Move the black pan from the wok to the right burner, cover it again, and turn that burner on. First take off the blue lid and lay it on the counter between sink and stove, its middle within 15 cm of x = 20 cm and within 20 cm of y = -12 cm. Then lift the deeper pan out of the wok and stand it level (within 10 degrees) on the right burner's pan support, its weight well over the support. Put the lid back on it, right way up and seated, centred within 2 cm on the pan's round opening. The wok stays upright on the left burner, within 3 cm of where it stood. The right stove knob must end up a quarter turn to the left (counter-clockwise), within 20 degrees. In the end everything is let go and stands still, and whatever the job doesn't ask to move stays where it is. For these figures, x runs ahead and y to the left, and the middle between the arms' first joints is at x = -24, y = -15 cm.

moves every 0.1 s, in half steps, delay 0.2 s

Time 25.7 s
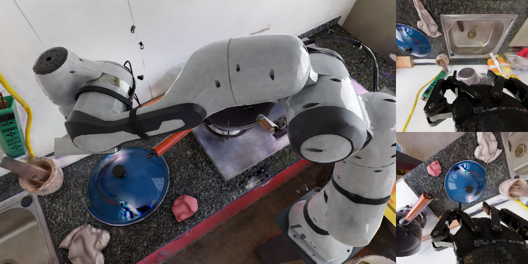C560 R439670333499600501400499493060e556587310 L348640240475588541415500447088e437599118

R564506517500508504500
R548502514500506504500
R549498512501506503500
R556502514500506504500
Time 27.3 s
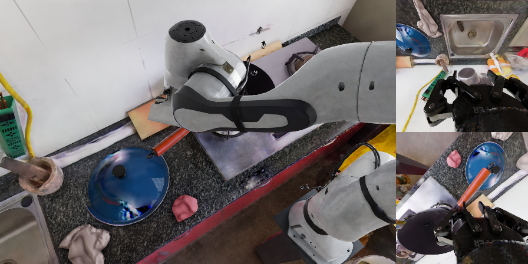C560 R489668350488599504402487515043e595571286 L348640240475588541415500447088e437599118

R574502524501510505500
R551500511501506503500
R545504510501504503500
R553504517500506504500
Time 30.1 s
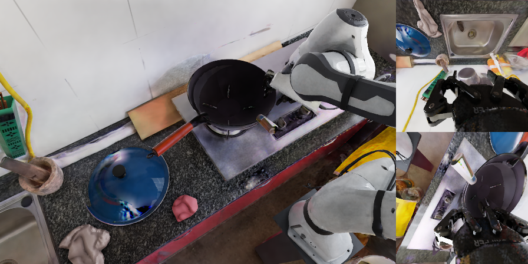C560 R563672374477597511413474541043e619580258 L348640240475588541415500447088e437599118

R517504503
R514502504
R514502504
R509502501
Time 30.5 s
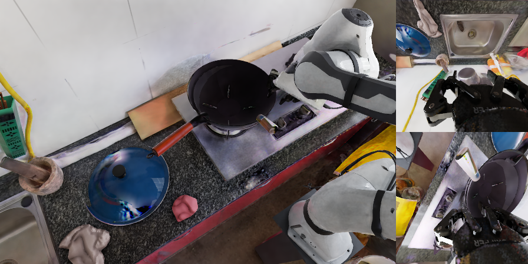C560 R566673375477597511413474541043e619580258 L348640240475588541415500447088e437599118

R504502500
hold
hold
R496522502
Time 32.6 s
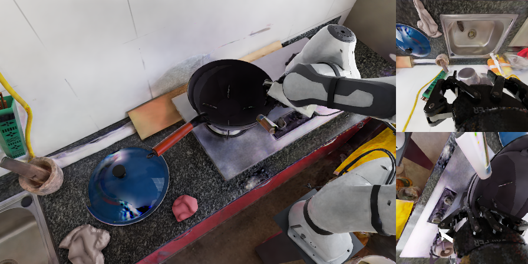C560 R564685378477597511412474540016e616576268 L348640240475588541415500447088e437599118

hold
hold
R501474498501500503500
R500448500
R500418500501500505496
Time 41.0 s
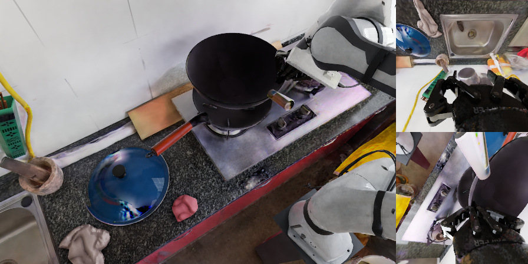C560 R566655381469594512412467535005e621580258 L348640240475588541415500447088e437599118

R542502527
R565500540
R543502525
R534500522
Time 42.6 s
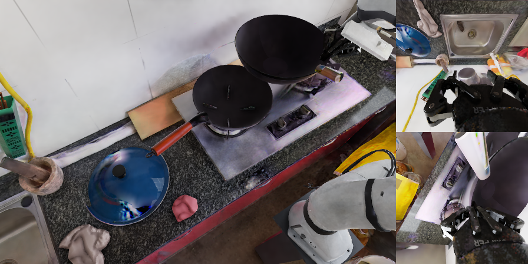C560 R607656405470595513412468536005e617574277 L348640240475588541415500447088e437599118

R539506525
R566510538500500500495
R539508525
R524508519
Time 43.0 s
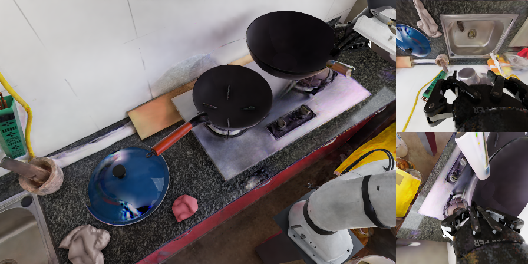C560 R617656411471595513412468535005e616573285 L348640240475588541415500447088e437599118

R538510522
R567518536
R538514522
R523512520
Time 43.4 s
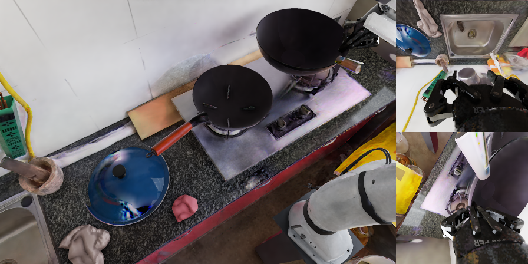C560 R626658416471595513412468535005e613572293 L348640240475588541415500447088e437599118

R536514521
R566524534
R538518522
R523514520
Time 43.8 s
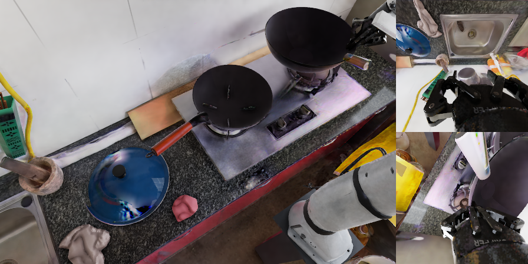C560 R635662422471595514412468535005e610573303 L348640240475588541415500447088e437599118

R536514521
R566528529
R537522519
R524516519
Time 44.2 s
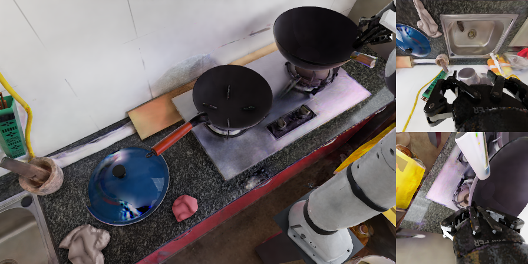C560 R644665428471595514412468535005e607575315 L348640240475588541415500447088e437599118

R536512521
R565526528
R538524518
R519526516
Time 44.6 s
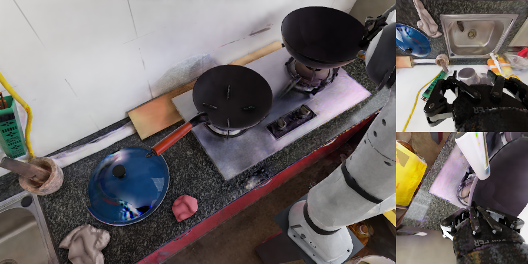C560 R653669433471595514412468535005e605580327 L348640240475588541415500447088e437599118

R526532515
R535536511
R519548504
R496546500
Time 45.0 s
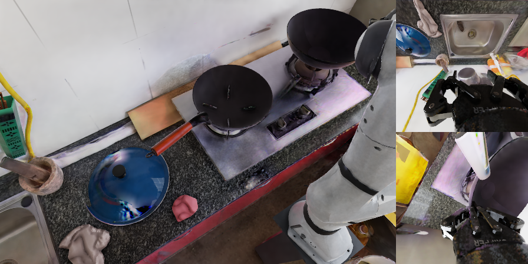C560 R661675438471595513412468535005e606585336 L348640240475588541415500447088e437599118

R499544497
R507538492
R500518493
R495508493
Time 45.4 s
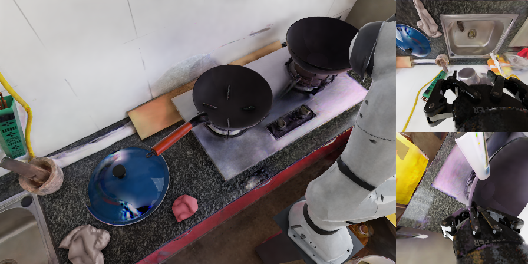C560 R662684439471595513412469535005e607589341 L348640240475588541415500447088e437599118

R498510492
R500510493
R500508493
R500508493
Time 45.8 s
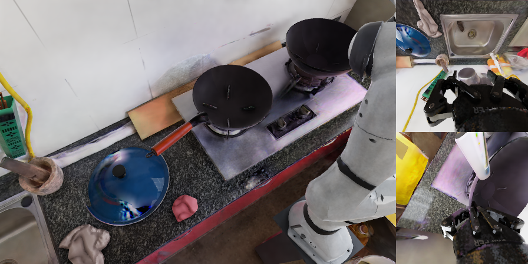C560 R662686439471595513412468535005e607589342 L348640240475588541415500447088e437599118

R500508493497500501538
R500506493497500501538
R501506491497500501537
R504512486496500500528
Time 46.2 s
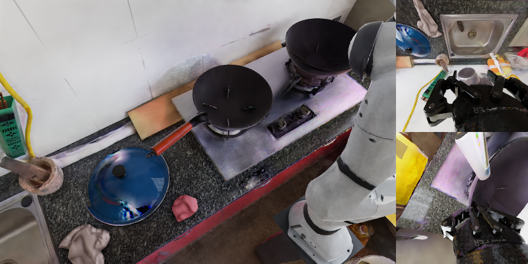C560 R661686440471595514412468534011e607589342 L348640240475588541415500447088e437599118

R512490484496500500519
R518458485497500498509
R522438483
R520444482
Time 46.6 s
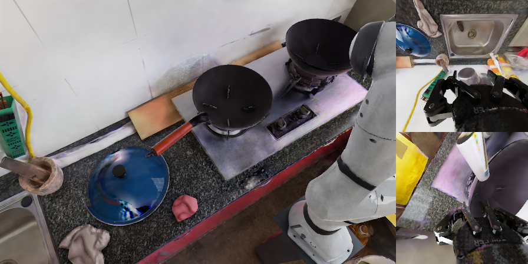C560 R662683439471595514412468534043e607589341 L348640240475588541415500447088e437599118

R511480488
R504504493
R501514494
R503510495
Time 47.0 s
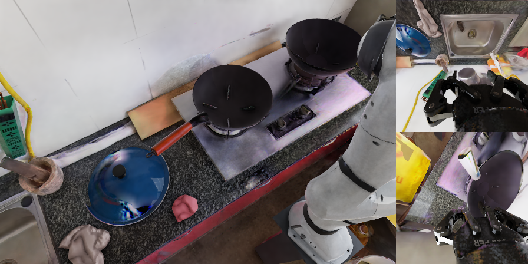C560 R665673437471595514412468534043e609587338 L348640240475588541415500447088e437599118

R501508494
R502508492
R501506494
hold
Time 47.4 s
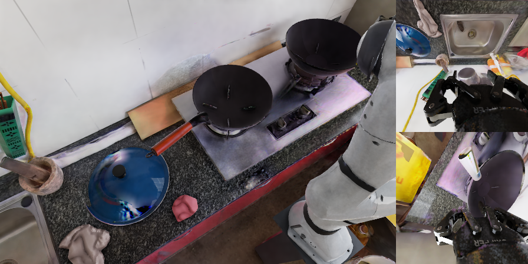C560 R665674437471595513412468535043e609587338 L348640240475588541415500447088e437599118

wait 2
R473488494
R447474488
R450474490
R456480484
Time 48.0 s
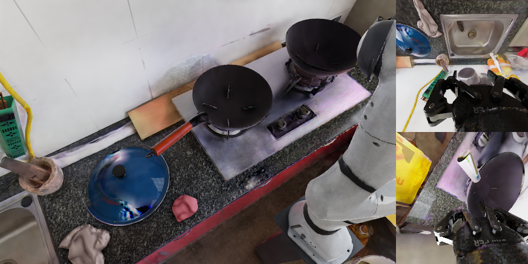C560 R662673436471595512412469535043e608586336 L348640240475588541415500447088e437599118

R453486482
R432478481
R457482487
R464494479499498497530
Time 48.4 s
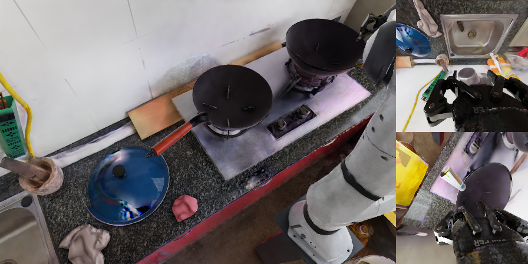C560 R651668433471595512412469535043e606580327 L348640240475588541415500447088e437599118

R451498476499496497530
R427490474500496496527
R458492480501498498518
R465500477501498498509
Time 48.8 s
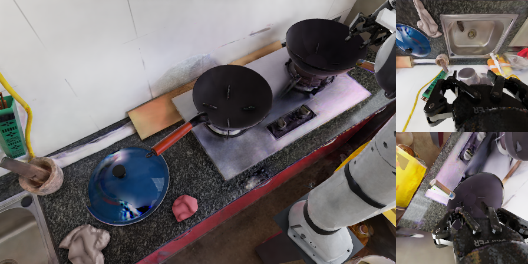C560 R640666430472595511410470533059e605576318 L348640240475588541415500447088e437599118

R452504475499496497500
R429500470500494496500
R457498478
R465500477499498497500
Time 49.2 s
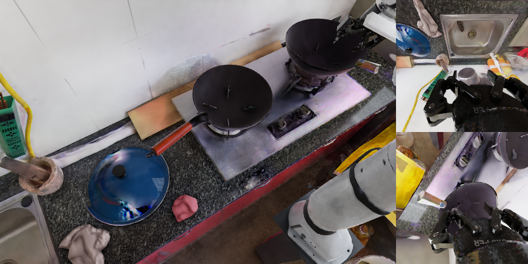C560 R629665425474596510409472530072e607573308 L348640240475588541415500447088e437599118

R452502475499496497500
R429498470499494497500
R459500479
R465500480499498497500
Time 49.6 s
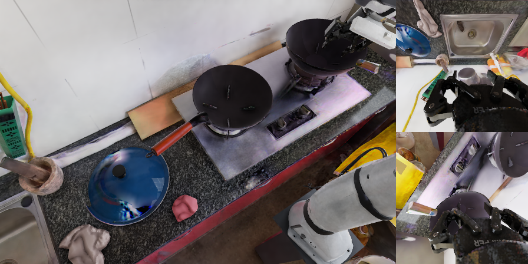C560 R618665420475596509408474527072e610572300 L348640240475588541415500447088e437599118

R451502476500496496500
R430500469500496496500
R460500477
R466500478499498497500
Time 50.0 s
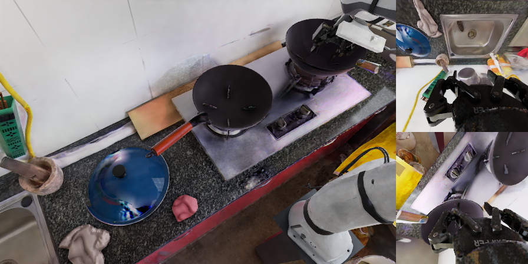C560 R607665415477597508406476525072e611572294 L348640240475588541415500447088e437599118

R451500476499496497500
R430498469499494497500
R459498479
R465500480499498497500
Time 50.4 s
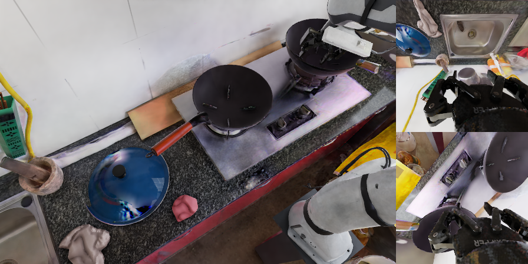C560 R597665410478597507405477522072e612572288 L348640240475588541415500447088e437599118

R451502476500496496500
R431500467499494495500
R459500479
R467498481499498497500
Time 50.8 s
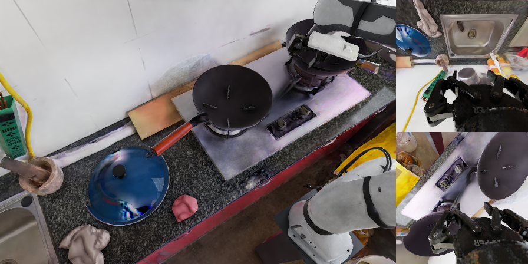C560 R586665405481598506404480519072e613572285 L348640240475588541415500447088e437599118

R451500476
R431500467499496497500
R459500479
R466500483499496497500
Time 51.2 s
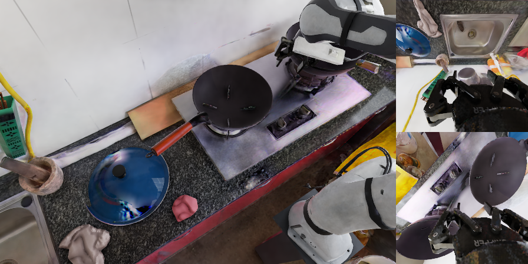C560 R575665400482598505403482516072e613572282 L348640240475588541415500447088e437599118

R451500476
R431500467500494496500
R459500479
R464498482499498497500
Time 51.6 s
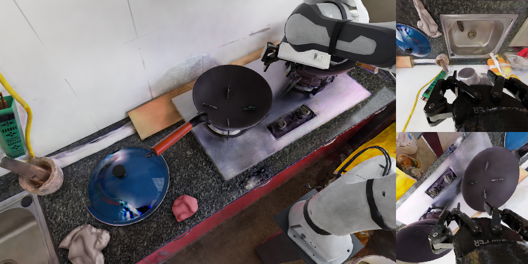C560 R565665395484599504402484513072e612572281 L348640240475588541415500447088e437599118

R451500476499496497500
R430498469498496496500
R458500480
R463500483498498499500
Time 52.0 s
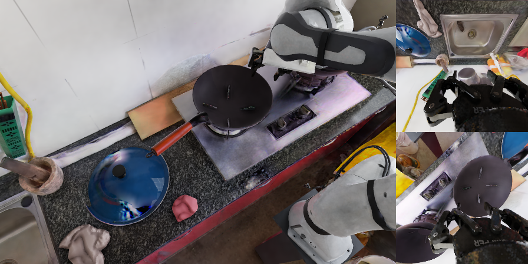C560 R554665390486599504401486510072e612572281 L348640240475588541415500447088e437599118

R449500477499496497500
R429500468499494497500
R457500482
R464498486498498499500
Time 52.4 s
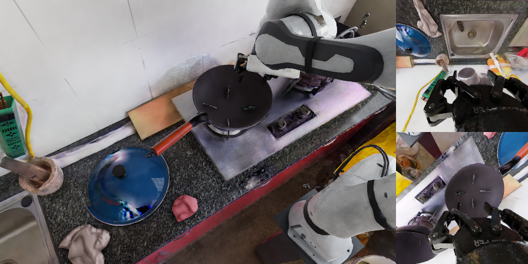C560 R543665385488599504401488507072e610572281 L348640240475588541415500447088e437599118

R450498478499496497500
R429500468498494496500
R455500481
R462498485498498499500
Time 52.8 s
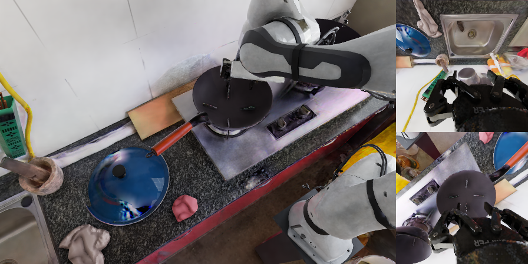C560 R533665380490599503401490504072e608572283 L348640240475588541415500447088e437599118

R450498478499496497500
R430500466498496496500
R454500483
R461498487499498497500
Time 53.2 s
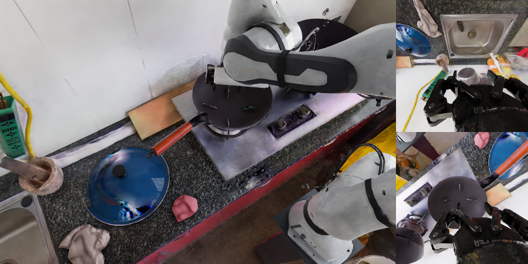C560 R522665375491600503400491501072e605571285 L348640240475588541415500447088e437599118

R450498478499496497500
R431500467499494495500
R457500482
R463498488499498497500
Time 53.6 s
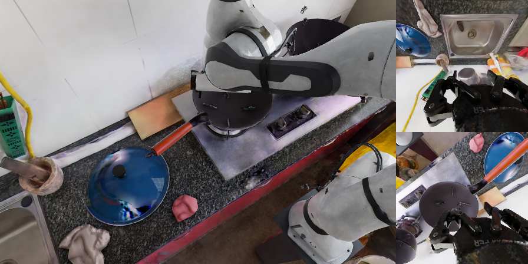C560 R511665370493600502400493498072e600571288 L348640240475588541415500447088e437599118

R450498478499496497500
R431500467498494496500
R456500484
R463498488499498497500
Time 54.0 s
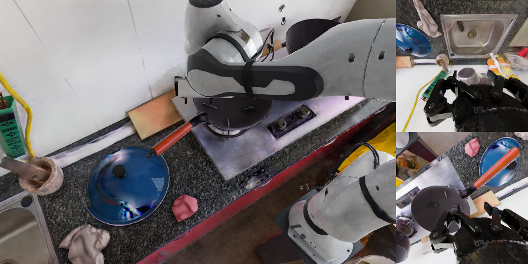C560 R500665365495600501400495495072e596571291 L348640240475588541415500447088e437599118

R452498479500496496500
R431500467499496495500
R456502484
R463500488
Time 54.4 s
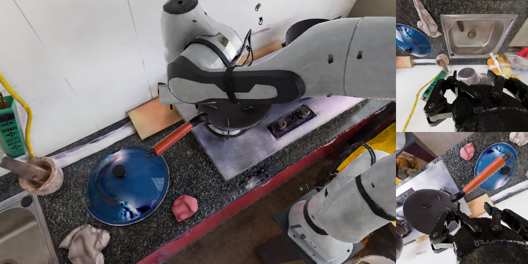C560 R490665360497600501400497492072e590572295 L348640240475588541415500447088e437599118

R451498476501498498500
R432500465499496497500
R457502482
R463500488
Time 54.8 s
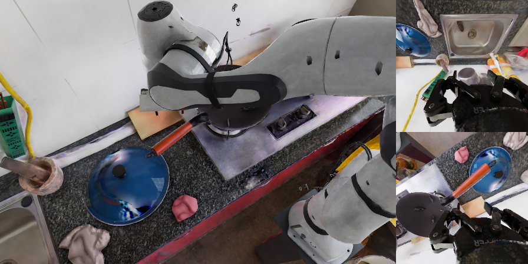C560 R479665355498600501401498490072e584573298 L348640240475588541415500447088e437599118

R451498476501498498500
R434502462
R458504480
R464502486
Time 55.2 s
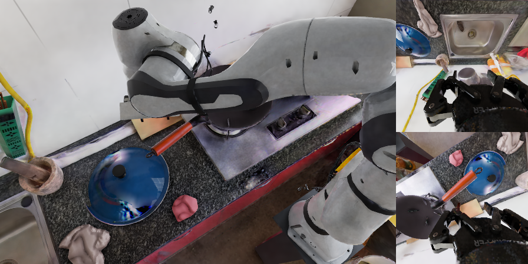C560 R469665349499600500401499488072e578575301 L348640240475588541415500447088e437599118

R451498476
R434502462
R458504480
R462504485
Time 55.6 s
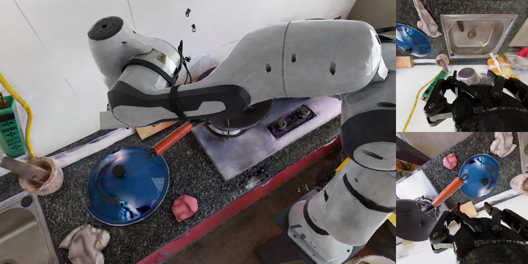C560 R458666344499600500401499488072e571577304 L348640240475588541415500447088e437599118

R452506475
R436512463
R460510481
R468518488
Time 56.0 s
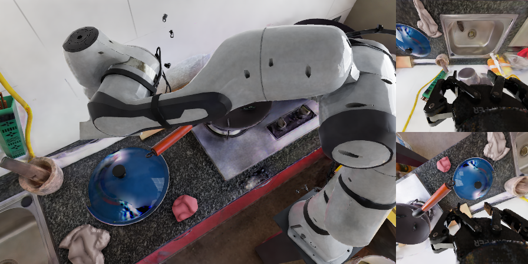C560 R448668338499600500401499488072e564581307 L348640240475588541415500447088e437599118

R464530479
R447546467
R465530484
R481532496
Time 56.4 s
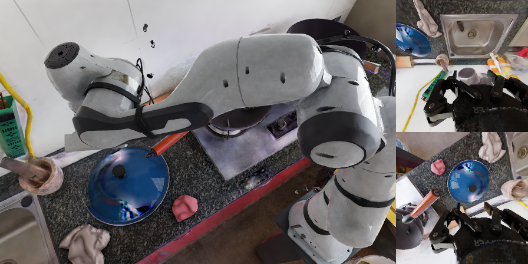C560 R440673333500600500401500488072e557586308 L348640240475588541415500447088e437599118

R486546492
R478572482
R484548491
R496540500
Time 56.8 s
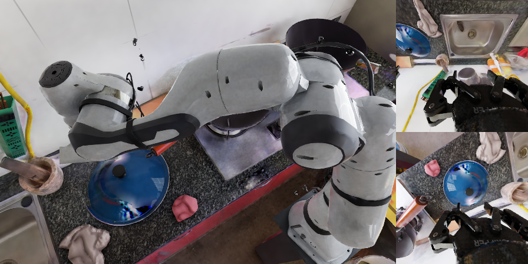C560 R435682330500600500401500488072e551590309 L348640240475588541415500447088e437599118

R500544500
R498564496
R496554500
R499534502
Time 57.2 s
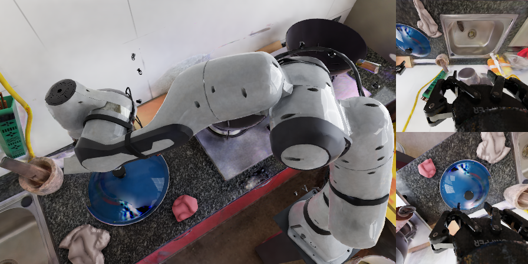C560 R433693328500600500401500488072e548593310 L348640240475588541415500447088e437599118

R501526498
R498526499
R499520502
R499514502
